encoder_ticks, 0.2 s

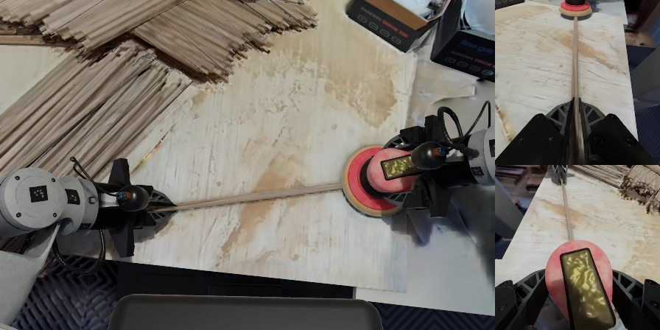R joints -110 -27 88 -109 8 6 69, 267 -212 53, 0 61 -79, 100 0 0, 64. L joints 124 -55 -92 -121 15 14 -68, 210 126 11, 10 -64 -76, -99 -16 0, 11. Camera 110 -3 815, 21 1 -98, 3 -100 0
802,1746,3046,804,2140,2111,2832,64,3460,1421,997,676,2221,2205,1269,11

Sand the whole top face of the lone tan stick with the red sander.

835,1732,3003,797,2119,2121,2839,23,3460,1421,997,676,2222,2205,1269,0
